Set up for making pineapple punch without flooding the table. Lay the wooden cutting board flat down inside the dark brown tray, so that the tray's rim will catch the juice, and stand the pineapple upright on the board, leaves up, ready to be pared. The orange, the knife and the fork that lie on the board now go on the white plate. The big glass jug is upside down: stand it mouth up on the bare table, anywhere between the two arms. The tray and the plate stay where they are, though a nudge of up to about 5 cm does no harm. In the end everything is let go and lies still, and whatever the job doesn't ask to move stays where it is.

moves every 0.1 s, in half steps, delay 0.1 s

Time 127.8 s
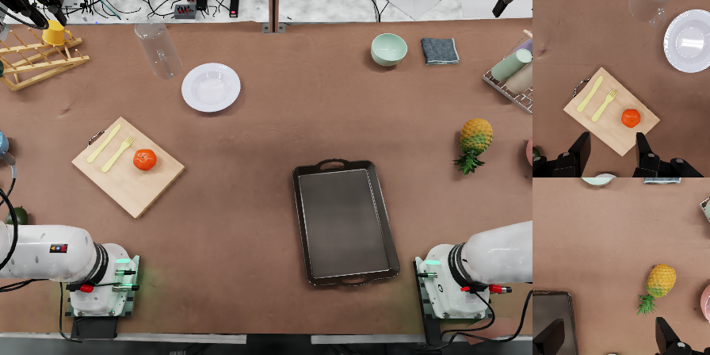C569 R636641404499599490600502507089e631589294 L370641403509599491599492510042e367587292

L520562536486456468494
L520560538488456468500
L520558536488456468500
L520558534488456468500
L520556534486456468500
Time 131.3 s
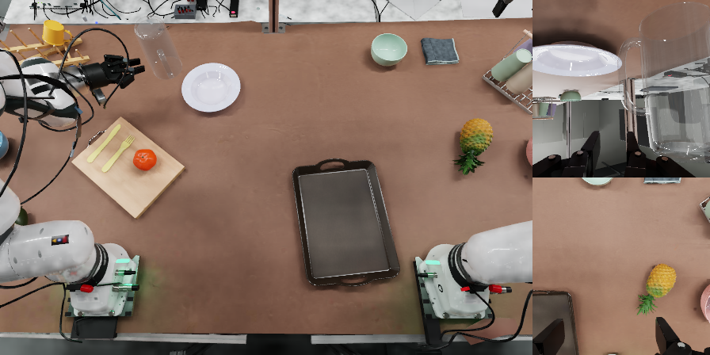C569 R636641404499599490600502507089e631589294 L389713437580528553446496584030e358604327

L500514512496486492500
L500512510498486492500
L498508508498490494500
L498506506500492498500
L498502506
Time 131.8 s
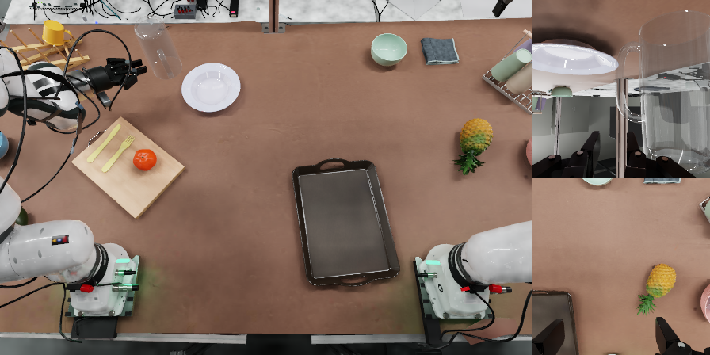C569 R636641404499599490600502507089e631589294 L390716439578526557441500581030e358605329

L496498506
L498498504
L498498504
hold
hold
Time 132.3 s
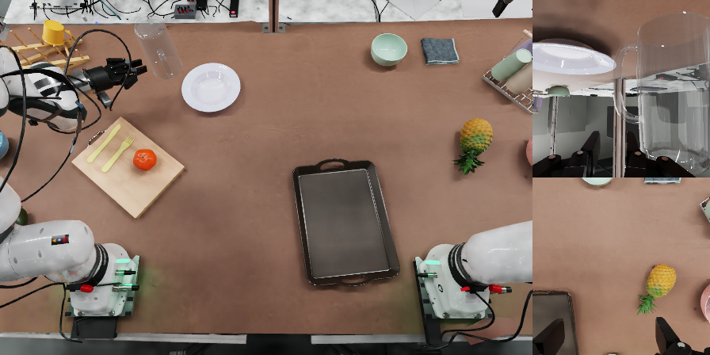C569 R636641404499599490600502507089e631589294 L389716439577526558440501580030e358606329

hold
hold
hold
hold
hold
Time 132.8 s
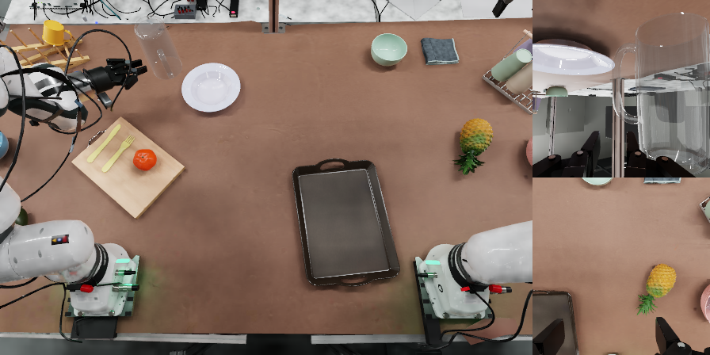C569 R636641404499599490600502507089e631589294 L389716439577526559439500579030e358605329

hold
hold
hold
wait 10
L514522512504500492500
L528542522510498486500
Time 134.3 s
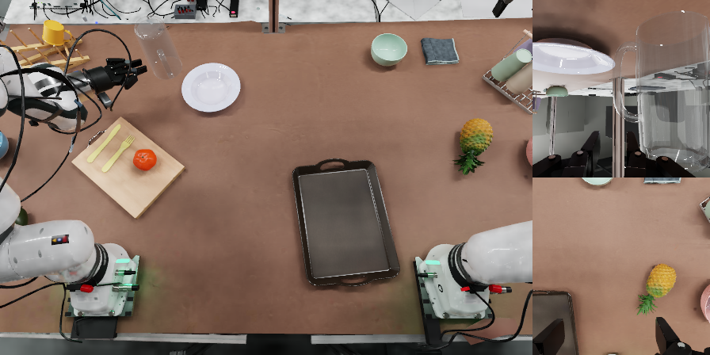C569 R636641404499599490600502507089e631589294 L389716439577525559439500579030e358606329

L544564534514498480500
L552584542518498474500
L538576540516500478500
L532568548514502482500
L528554554512502484500
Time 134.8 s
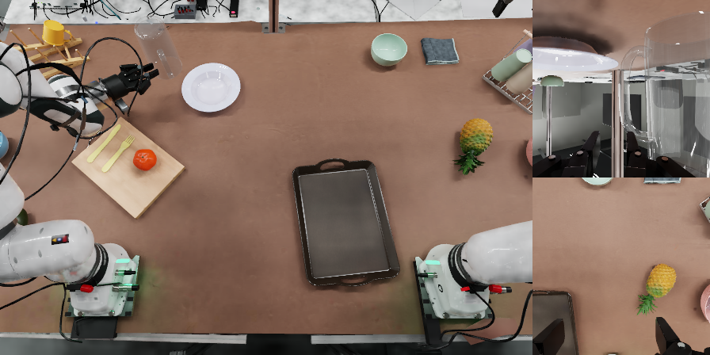C569 R636641404499599490600502507089e631589294 L397724441577514562437500578030e357613336

L532536556510500486500
L534528554510500488500
L528522542508502492500
L524518538506502494500
L522516534504502496500
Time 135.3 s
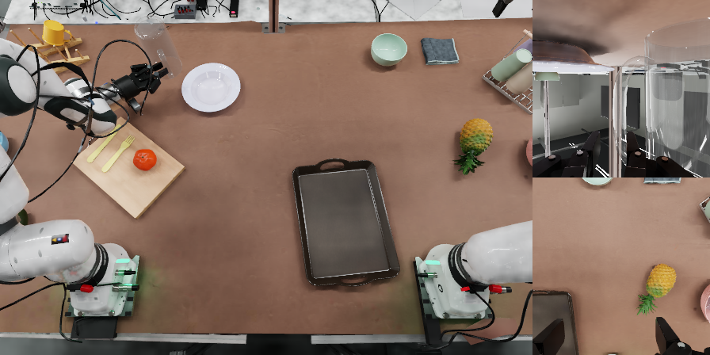C569 R636641404499599490600502507089e631589294 L403728447577508563436501577030e357621343

L522516532504502496500
L524518530
L522520528
L524522528
L524522528
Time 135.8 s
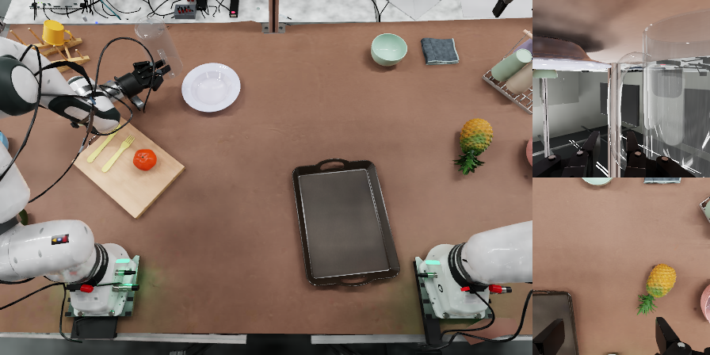C569 R636641404499599490600502507089e631589294 L405728450577506564436500577030e357622344

L526524528
L522524526500502498470
L516524522500502498470
L512524518500502498471
L510522516502504500480
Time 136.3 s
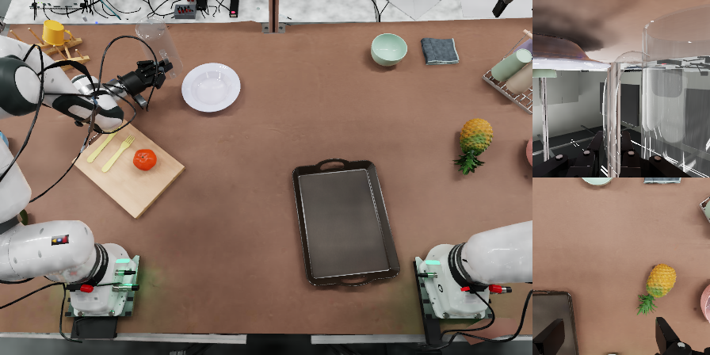C569 R636641404499599490600502507089e631589294 L407728452577506564436501577020e358623344

L508520518502504500480
L508520518502504500481
L508520516
L506520512
L504520508
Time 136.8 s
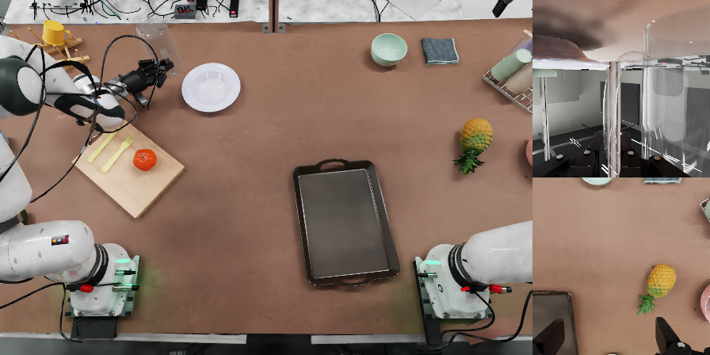C569 R636641404499599490600502507089e631589294 L408728453577505564436500577019e358624345

L502520504
L500520500
L498518498
L496518496
L496518494
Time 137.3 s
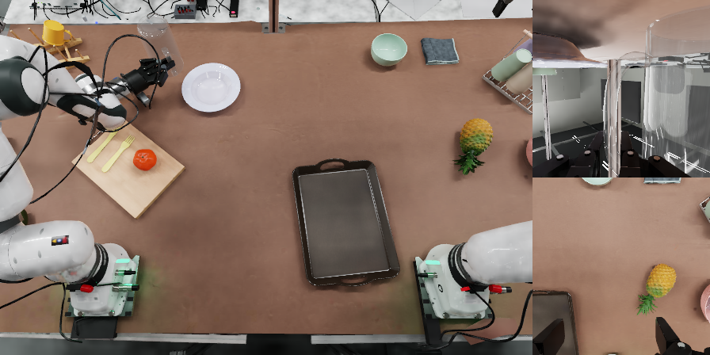C569 R636641404499599490600502507089e631589294 L409728454578503563437500578019e359626346

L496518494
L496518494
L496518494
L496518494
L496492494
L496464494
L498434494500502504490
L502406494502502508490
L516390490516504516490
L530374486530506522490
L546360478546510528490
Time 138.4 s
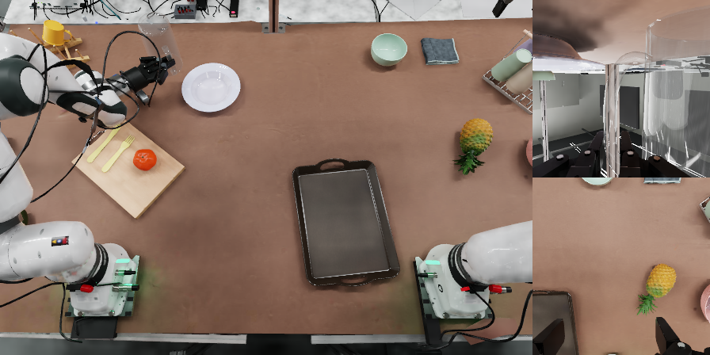C569 R636641404499599490600502507089e631589294 L409727456577508563437498577019e360624345

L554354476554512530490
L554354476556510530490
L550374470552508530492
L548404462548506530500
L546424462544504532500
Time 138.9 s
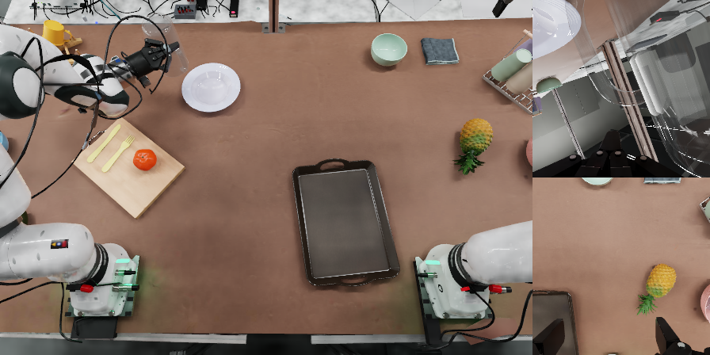C569 R636641404499599490600502507089e631589294 L420710456581504559447462575000e364616340

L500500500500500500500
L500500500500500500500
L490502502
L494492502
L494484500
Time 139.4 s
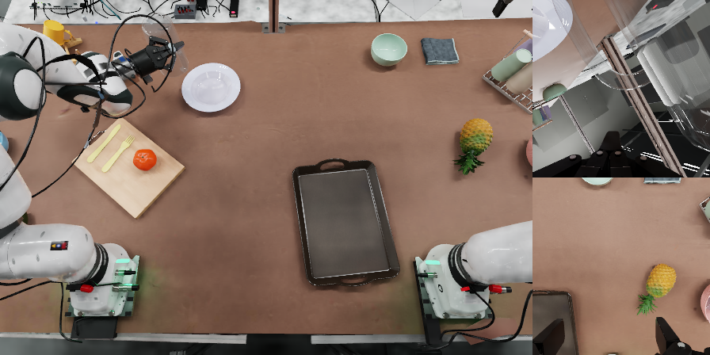C569 R636641404499599490600502507089e631589294 L423709455581505558451452573000e366615339

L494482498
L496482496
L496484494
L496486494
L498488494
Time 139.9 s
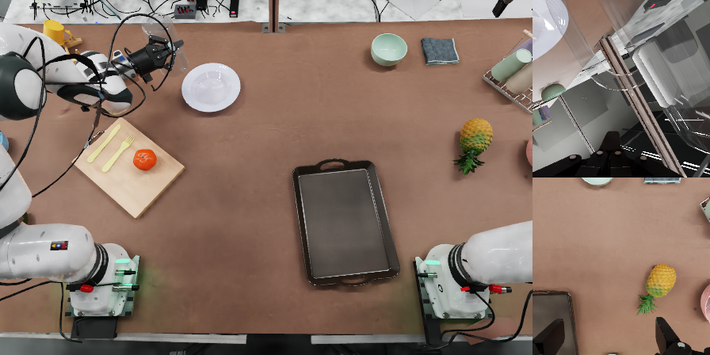C569 R636641404499599490600502507089e631589294 L423708456581504558451452572000e366615339

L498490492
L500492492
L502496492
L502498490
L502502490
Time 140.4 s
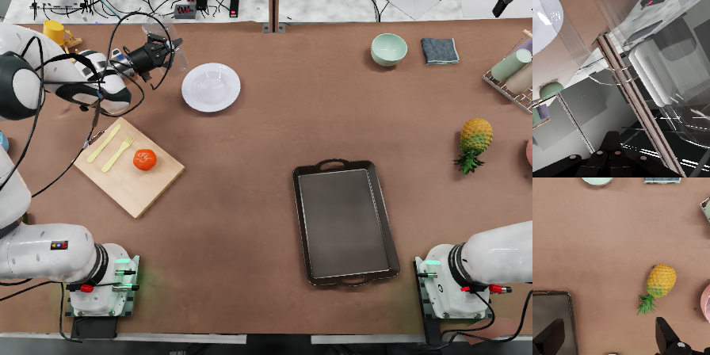C569 R636641404499599490600502507089e631589294 L423707456581503558450451572000e366615339

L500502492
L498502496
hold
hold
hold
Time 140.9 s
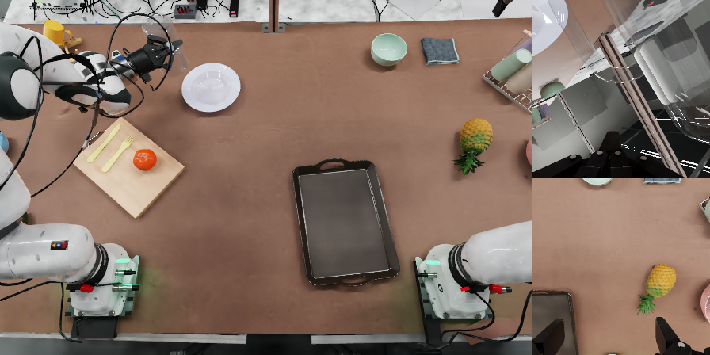C569 R636641404499599490600502507089e631589294 L423707455581503558450452572000e366614338

hold
hold
L478500484500500500530
L454498466500500500530
L438510454494494496529
L430522446488488492516
